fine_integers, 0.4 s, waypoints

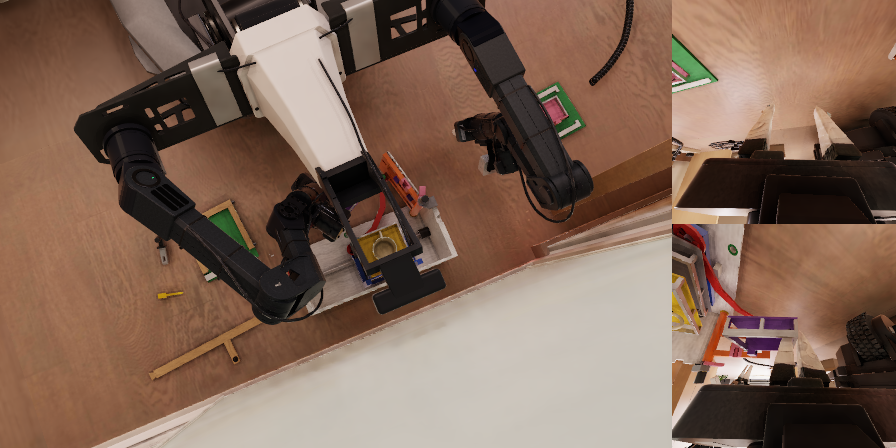R 71 -23 171, -21 37 -91, -90 -44 3, 4. L 70 342 150, -32 -6 -94, -17 -98 12, 47. Camera 328 -115 1494, -13 6 -99, 42 91 0
7054,-2260,17086,-24395,15364,5581,388,7012,34203,14969,29969,-2802,-4875,4747

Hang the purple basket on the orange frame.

8917,4458,12954,-22229,16852,5468,0,311,38893,11608,29966,-1794,-5824,4192
